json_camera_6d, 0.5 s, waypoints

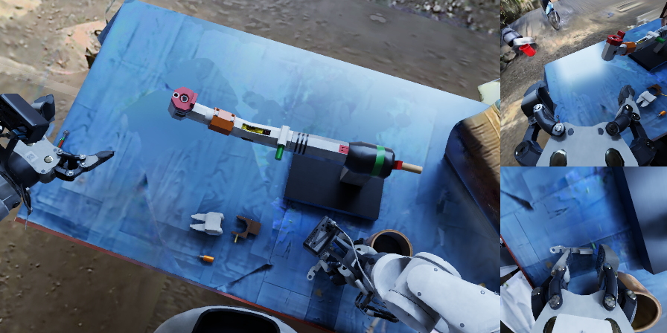R 167 181 824, -39 -4 92, 64 -73 24, 45. L -278 -69 673, 58 -62 53, 76 65 -7, 120. Camera 857, 0 -31 -95
{"right": {"position": [0.167, 0.181, 0.824], "rotation": [-0.664, -0.682, -0.308, 0.639, -0.731, 0.241], "gripper": 0.045}, "left": {"position": [-0.278, -0.069, 0.673], "rotation": [0.301, -0.444, -0.844, 0.759, 0.648, -0.070], "gripper": 0.120}}

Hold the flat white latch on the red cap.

{"right": {"position": [0.167, 0.181, 0.825], "rotation": [-0.663, -0.682, -0.310, 0.638, -0.731, 0.242], "gripper": 0.000}, "left": {"position": [-0.278, -0.069, 0.673], "rotation": [0.302, -0.444, -0.844, 0.760, 0.647, -0.068], "gripper": 0.120}}
